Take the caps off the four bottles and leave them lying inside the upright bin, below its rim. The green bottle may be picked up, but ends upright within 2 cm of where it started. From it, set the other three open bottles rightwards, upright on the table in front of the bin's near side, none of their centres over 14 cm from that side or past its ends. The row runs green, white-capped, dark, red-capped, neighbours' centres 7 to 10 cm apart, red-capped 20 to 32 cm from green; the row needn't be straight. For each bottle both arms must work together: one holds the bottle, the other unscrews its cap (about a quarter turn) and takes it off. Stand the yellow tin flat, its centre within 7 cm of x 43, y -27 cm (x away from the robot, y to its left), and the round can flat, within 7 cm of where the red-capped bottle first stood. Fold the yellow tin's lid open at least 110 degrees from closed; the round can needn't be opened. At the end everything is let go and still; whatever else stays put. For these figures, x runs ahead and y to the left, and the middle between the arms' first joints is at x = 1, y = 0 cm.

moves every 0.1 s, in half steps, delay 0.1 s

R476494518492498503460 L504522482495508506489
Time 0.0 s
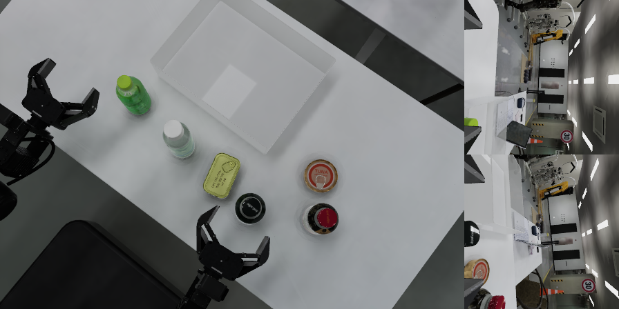C580 R508716262551506586585511448107e432691145 L424710335556497583583497444107e341694222

R453490534482496506460 L507542467490514510489
R450482533486494505468e525496481 L505542466490512510492e448492517
R451482532486494505488e541498481 L506542465490514510500e439490529
R446486538480492503500 L511548459490518513500
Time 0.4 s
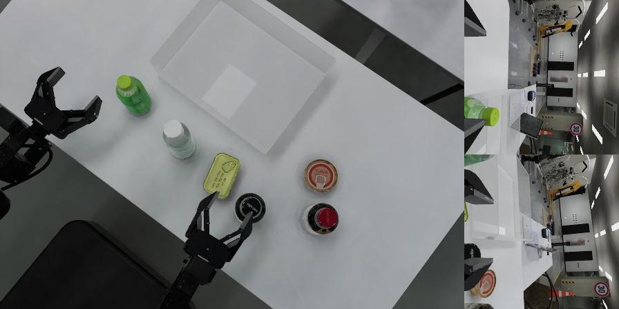C580 R500715267549517585585510449068e433691144 L425717330562505578578498438096e335693223

R440474546484492505500 L510554454487518515500
R465478530492496503500e536504505 L505532471492512509500e459490529
R465478530490496503500e549504508 L509532478493510508500e462492542
R454486535481492502500 L521546474491516512500
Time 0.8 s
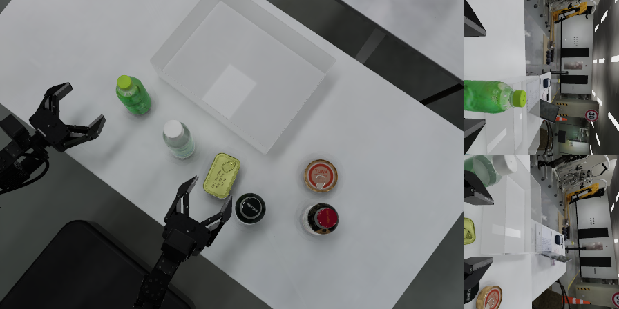C580 R490713274545530584587507451067e438691146 L426726323569516571572499430096e327691227

R442470549484492505500 L525556471490518513500
R466478531491496504500e531506531 L515532483493510508500
R465474534494496505500e540506535 L523524507e508504537
R458484534484494502500 L537526522498502501500e525508549
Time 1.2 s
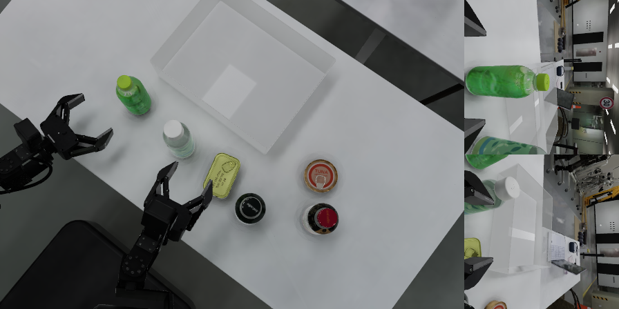C580 R481711280541542581588505453067e444693153 L430735319573524564566500425096e326691233

R444472548484492505500 L547530529500506503500
R465476534492496503500 L532516519
R464474535494496505500e520500555 L513502507
R452484536482496506500e515498576
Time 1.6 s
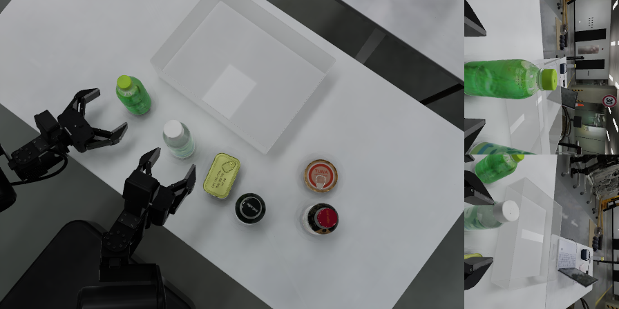C580 R472709287536552578590503456067e445694165 L436739323574526562564500423096e330692240

R449474549482492503500 Le491496517
R465476537492496503500 Le489494521
R463478534492496506500
R454486535484494505500e559480571
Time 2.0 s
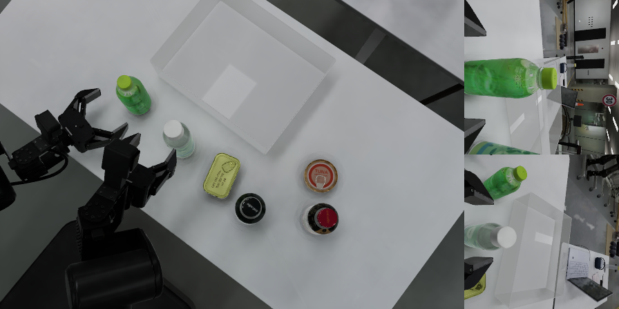C580 R463706293531562572591502459067e447693179 L437739323575525562564500423096e330692242

R460480543484494502500
R477484533490496500500
R478486527493498500500
R475490524491498502500e534478542
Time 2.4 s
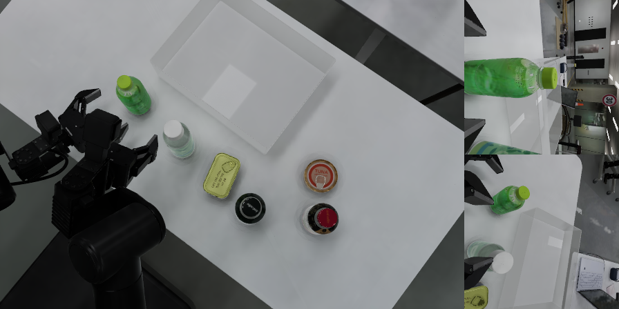C580 R454704299527570566592501462067e455689191 L437739323575526562564500423096e329692242

R479490521492498503500e534478537 Le493496513
R489492516494498499500 Le493496513
R491494512496498498500
R486494511496498501500
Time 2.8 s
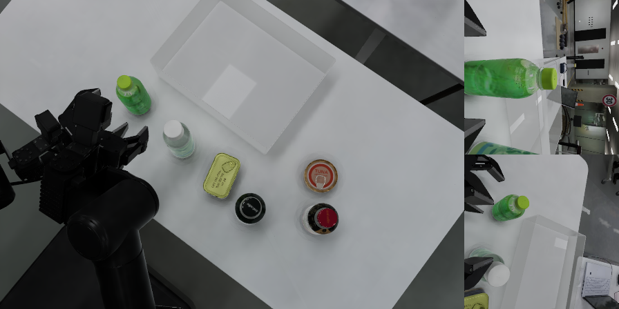C580 R450703302525574563593500463067e460685197 L437739323574526562564500423096e329691244

R488496511e526482521
R491496512496498501500e527482519
R496498508
R496494508
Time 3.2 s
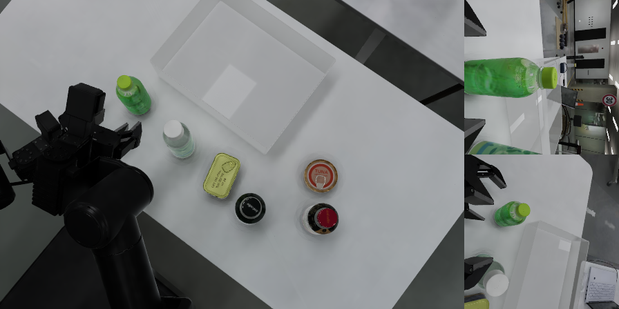C580 R448702304523576561593500464067e463683201 L437739323575526562564500423096e329691244

R494496505e519490508
Re519490505
R507502500
R504502499
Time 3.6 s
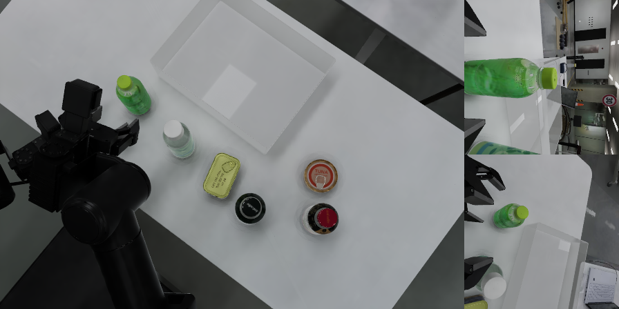C580 R447702305523576561594501465067e465681202 L437739323574526562564500423096e329691244

hold
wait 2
L513504510
L526508521
L534504525
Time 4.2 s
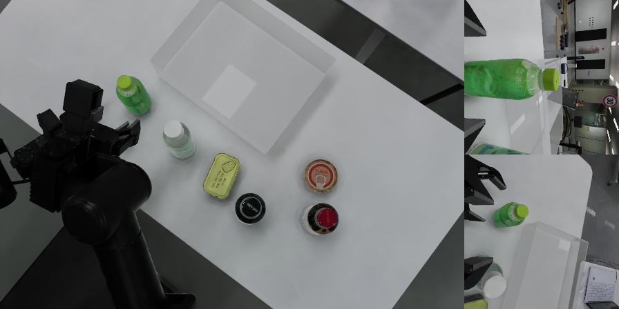C580 R447702305523576561594500465067e465681202 L437740324574526562564500423096e329692244

L530502523
L526502518
L517502509
L513500507e507498520
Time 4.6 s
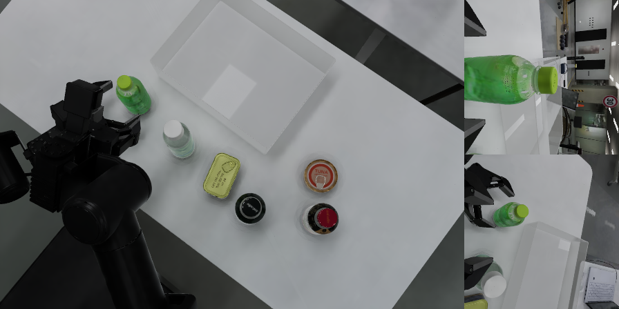C580 R447702305523576561593500465067e465681202 L443741329574526562564500423096e336693248

L513502507e506496521
L513502510
L513502507
L513502507
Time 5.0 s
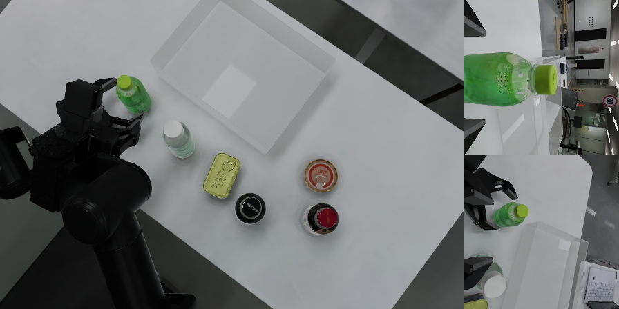C580 R447702305523576561593500465067e465681202 L445742330574526562564500423096e338693251

L513502507
L508500504
L504498499
L503500498
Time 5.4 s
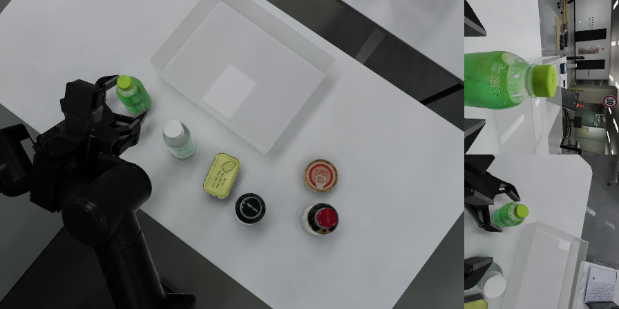C580 R447702305523576561593500465067e465681202 L446742332574526562564500423096e340693252

hold
hold
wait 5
L500500500500500500460
L500500500500500500460
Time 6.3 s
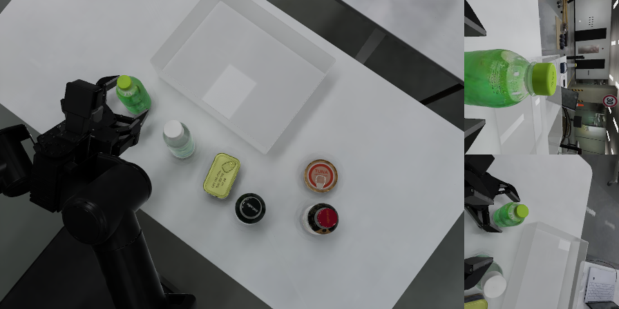C580 R447702305523576561593500465067e465681202 L447742332574526562564500423091e340693252

L500500500500500500460
L500500500500500500460
L500500500500500500460
L500500500500500500460
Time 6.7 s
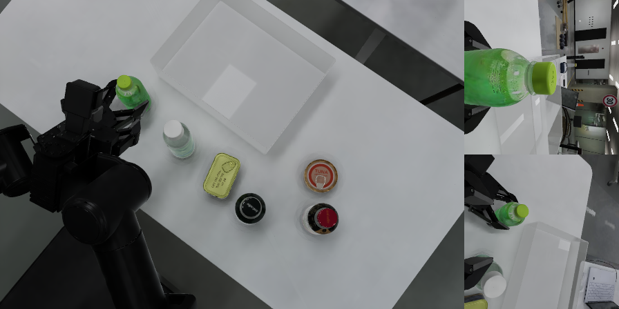C580 R447702305523576561593500465067e465681202 L447742331574526562564500423061e340693252

L500500500500500500460
L504484492500508500490
L508470484500516500490
Re528486504 L512476476500526500490
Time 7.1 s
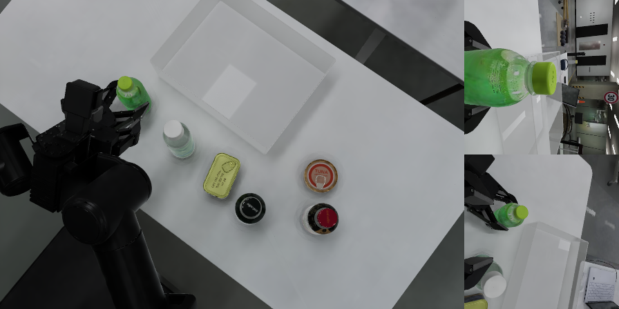C580 R447702305523576561593500465067e466681202 L448741330577526558561500420061e339692253

Re536482505 L516492468500532500490
R508500501 L516500468502534499490
L517496472502534499490
R498510507498510501500e520484510 L515496476502530499490
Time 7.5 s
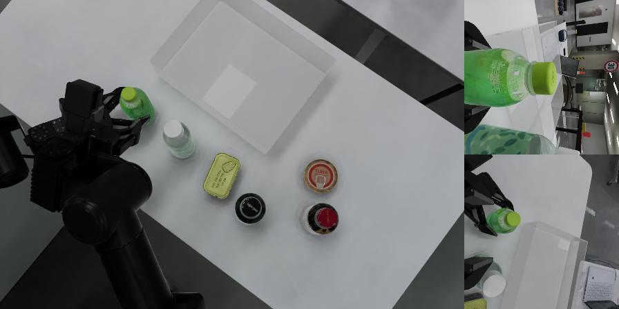C580 R447702305523576561594500465067e469679202 L451740322589527538540499408061e335690257

R501518514498518501500e519482515 L514494482502524499490
R505520514499516498500 L511496484502520499490
R504516512500514500500 L510494490500516497490
R497514510498510501500 L508494494500510497490
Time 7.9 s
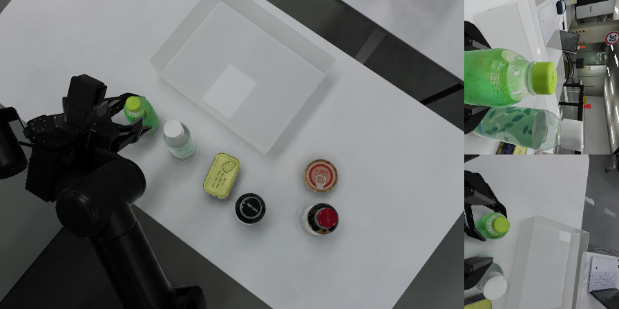C580 R448704308530576558589500455067e470678205 L453741317594527522522500403061e336689261

R498514507498510501500e515482513 L506494495502510499490
R498514507498510501500e521480514 L507494492502510499490
R509512508500510497500 L506494495502510499490
R506510508500510500500 L506494495502508499490
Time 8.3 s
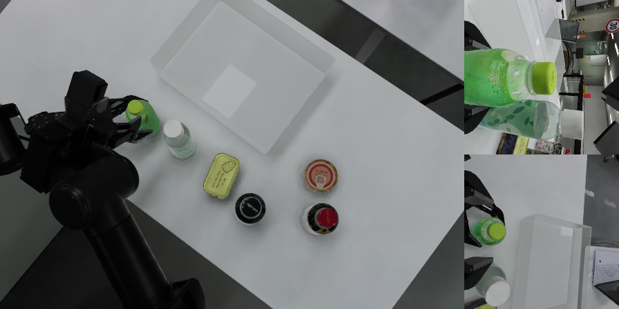C580 R448707310533577555586500448067e470676207 L454741315595527514515499401061e337689263

R500506503e512488509 L503494500
R499504498e516488505 L502492503
R507502500 L501494504
R506502498 L500494503
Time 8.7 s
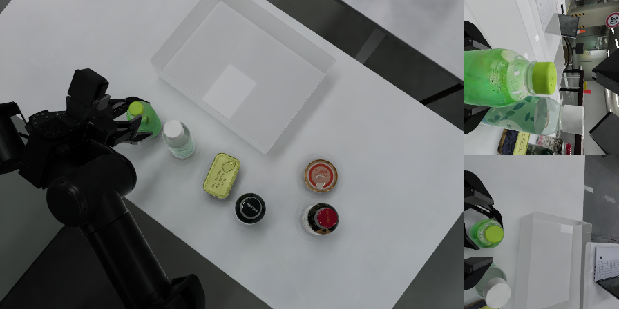C580 R447708310534577554584501446067e470675208 L455741314596527512513500401061e337688263

R503504498 L501492502
R502502499 L501494502
hold
hold
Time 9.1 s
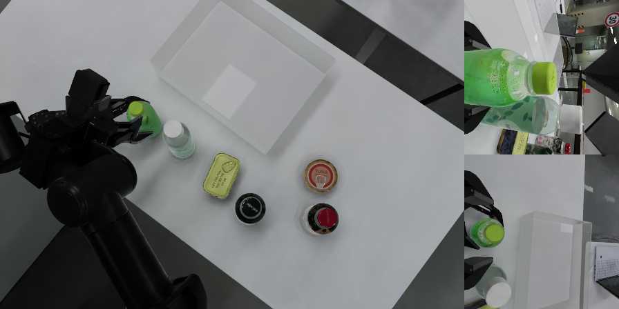C580 R448708310535577554584501446067e471675208 L455740314596526512512500401061e337688263

hold
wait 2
R507514510
R512524516
R514524515
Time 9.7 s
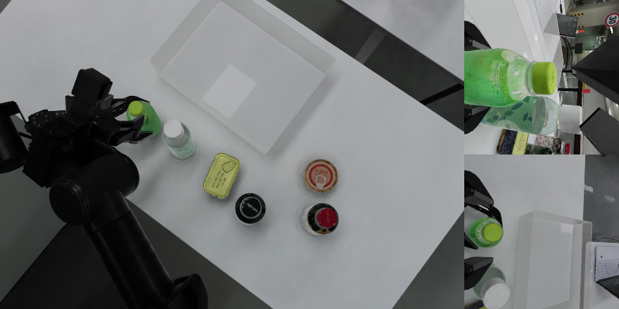C580 R449710311535577554584501445067e471674208 L455740314596526512512500401061e337688264

R508518514e514482512
R507514512e518480514
R513510510
R509510508
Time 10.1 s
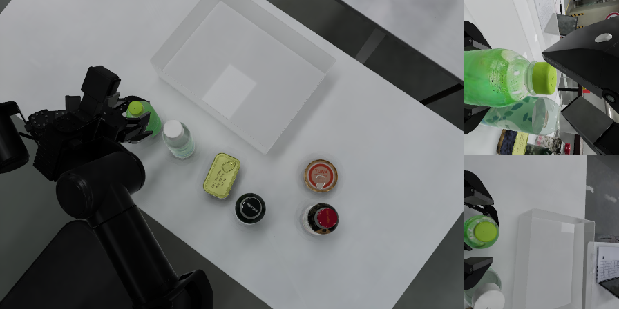C580 R451714314534577554584501445067e473672210 L455740314596526512512500401061e337688264

R506512508
R504510509e510486510
R502508509e511482512
R508502507
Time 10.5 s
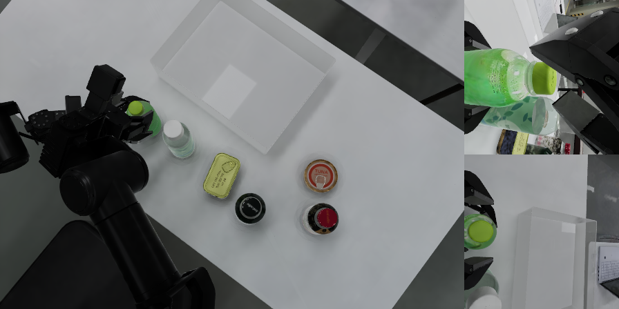C580 R451716315534577554584501445067e474670211 L455740314596526512512500401061e337688264

R504500502
hold
hold
hold
R498500501500498500460
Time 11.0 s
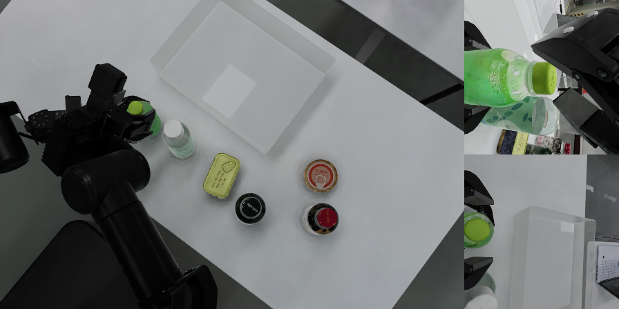C580 R452716316535577554584500445067e475669212 L455740314596526512512500401061e337688264

R498500501500498500460
R500500500500500500460
R500500500500500500464
R500500500500500500472
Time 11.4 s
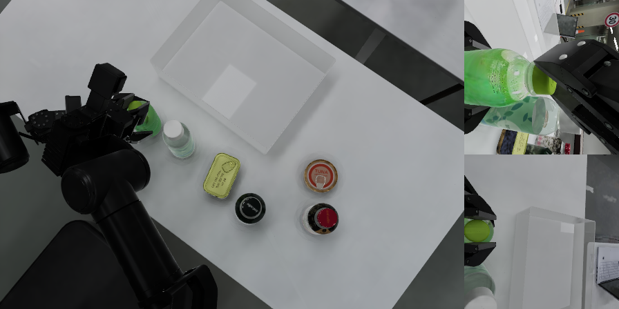C580 R452716316534577554584501446029e475669212 L455740314596526512512500401061e337688264

R500500500500500500472
R500500500500500500472
R500500500500484500490
R498500501500466500490
R500500500499462498490
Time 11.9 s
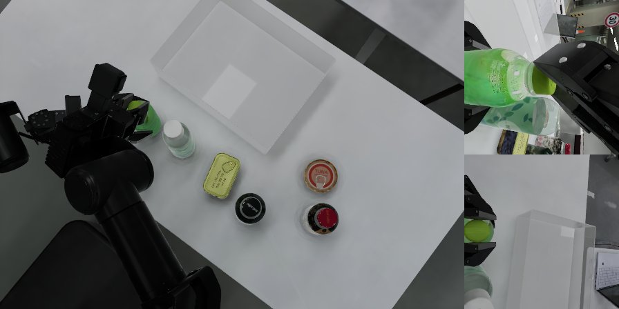C580 R452716316529577557588501453029e477668211 L454740315596526512513500401061e337688264

R500500500500462497490
R500498500502460499490
R500498497499460498490
R502498499499462498490
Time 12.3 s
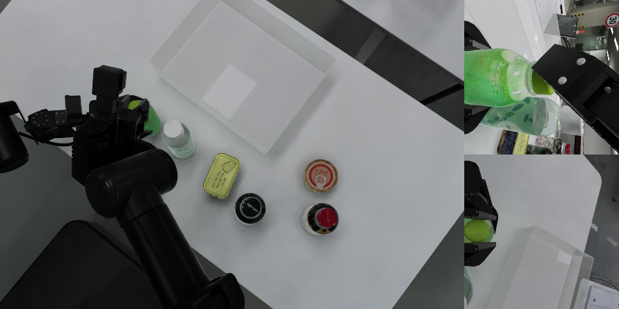C580 R451716317512577563598501481029e485662210 L454740315596526512513500401061e337688264

R500498500499462498490
R499500498499462498490
R500500497502462499490
R500500497502462499490
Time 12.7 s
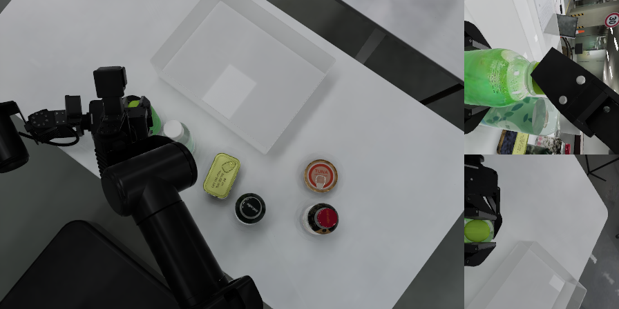C580 R450716317493577564600501509029e491655210 L455740315596526512513500401061e337688264

R500500497499462498490
R500500497499462498490
R500500497499462498490
R500500497499462498490
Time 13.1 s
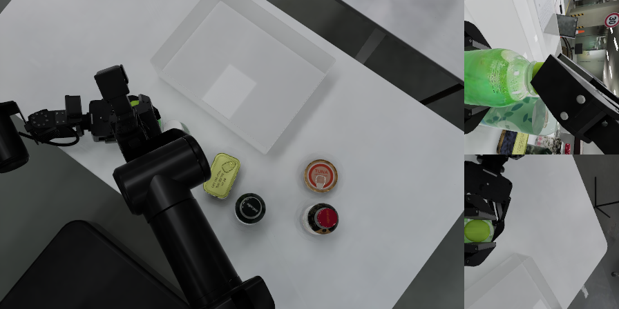C580 R450716316475576560593501537029e495648211 L455740315596526512513500401061e337688264

R500500497499462498490
R499500498499462498490
R499500498499462498490
R499498498500462500490
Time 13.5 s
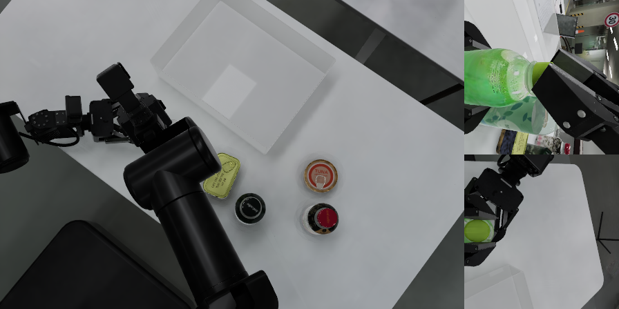C580 R449716316459576550578501562029e496643213 L455740314596526512512500401061e337688263

R499498498500462500490
R499498498500462497490
R499496498500462497490
R499496498499462498490
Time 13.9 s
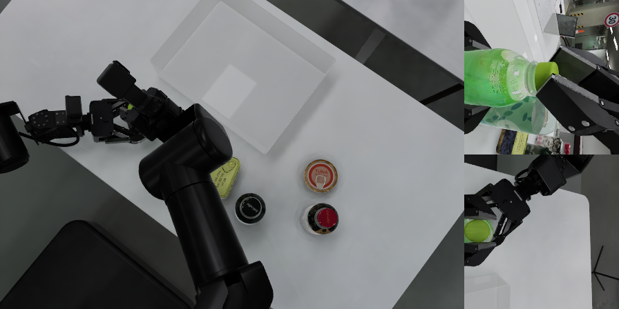C580 R449715315448576538560500580029e494640216 L455740314596526512512500401061e337688263

R499498498499462498490
R500490500499478498490e484508512
R501486502e499504498
R498488501
